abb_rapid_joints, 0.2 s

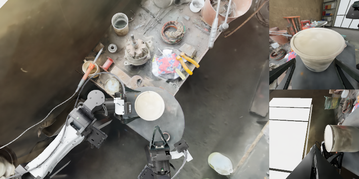R joints 46 42 32 15 4 87, 227 -10 348, 74 67 9, 10 2 -99, 0. L joints -3 46 32 -7 45 18, 261 96 253, 61 -75 -26, -78 -63 -5, 98. Camera 240 96 982, 8 6 -99, 59 -81 0
T_ROB_R: MoveAbsJ [46.0,41.7,32.1,14.7,3.5,86.7], vmax, fine, tool0;
T_ROB_R: g_MoveTo 0.0;
T_ROB_L: MoveAbsJ [-3.1,46.4,32.3,-7.4,45.3,18.3], vmax, fine, tool0;
T_ROB_L: g_MoveTo 97.9;

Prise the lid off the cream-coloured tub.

T_ROB_L: MoveAbsJ [3.5,59.3,41.3,-18.0,66.2,38.5], vmax, fine, tool0;
T_ROB_L: g_MoveTo 98.2;
